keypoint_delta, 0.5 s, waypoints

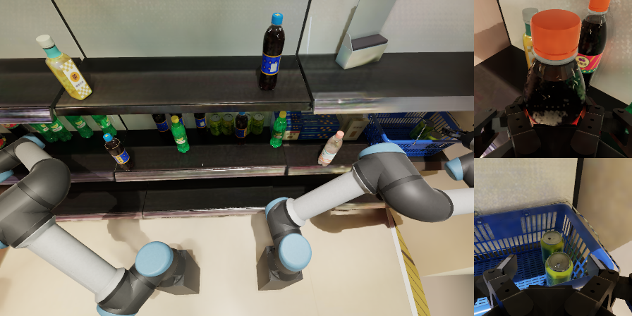R 980 734 660, 22 50 84, 97 0 -26, 85. L -1095 796 632, -52 58 63, 78 0 63, 59. Camera 960, 1 82 57, 100 -2 0

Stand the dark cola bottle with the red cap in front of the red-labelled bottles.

R500500500496500501504500499 L499521499470501476532501526
